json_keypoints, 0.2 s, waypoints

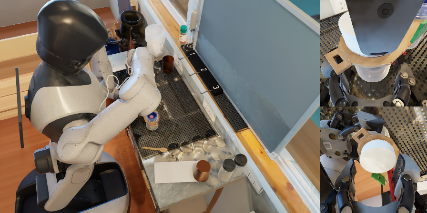R 325 51 113, 1 0 -100, 77 -63 1, 67. L 330 47 43, 70 -70 -13, -71 -71 0, 75. Camera 106 -749 1082, 22 58 -78, 93 -36 0
{"right": {"points": [324.5, 51.5, 232.8, 291.5, 79.0, 112.5, 359.1, 23.6, 113.0]}, "left": {"points": [246.0, 131.5, 58.2, 296.8, 13.9, 43.1, 363.7, 80.9, 43.1]}}

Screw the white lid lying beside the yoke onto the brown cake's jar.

{"right": {"points": [328.5, 50.0, 231.5, 295.3, 77.6, 111.4, 362.5, 22.6, 111.6]}, "left": {"points": [247.7, 130.9, 58.3, 298.0, 12.9, 43.2, 365.7, 80.6, 43.1]}}
